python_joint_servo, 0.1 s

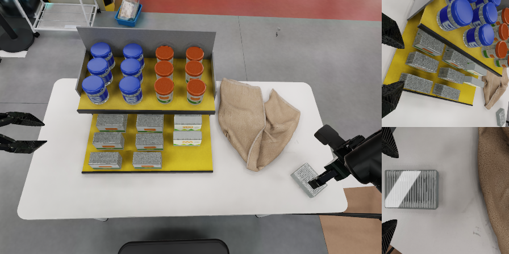R joints -28 -77 36 -104 -27 74 46, 341 -515 70, 0 0 -100, 54 -84 0, 94. L joints 7 81 9 -97 39 15 -69, 434 383 236, 25 -65 -71, -94 -35 -1, 55. Camera 149 -2 866, 44 -6 -89, -2 -100 6
right.servo_j([-0.484, -1.346, 0.636, -1.809, -0.479, 1.297, 0.808])
right.gripper.move(0.094)
left.servo_j([0.124, 1.420, 0.159, -1.688, 0.676, 0.263, -1.196])
left.gripper.move(0.055)

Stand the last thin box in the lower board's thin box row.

right.servo_j([-0.463, -1.310, 0.646, -1.757, -0.468, 1.240, 0.786])
